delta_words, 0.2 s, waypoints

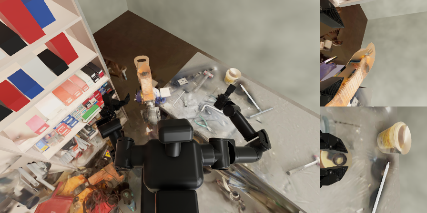R 515 1154 670, 48 71 52, 73 0 -68, 30. L -276 998 638, 29 28 92, 96 -1 -29, 103. Camera 1218, -1 89 46, 100 1 0

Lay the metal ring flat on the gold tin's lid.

R right 1 down 6 near 1 tipaway 0 close 30
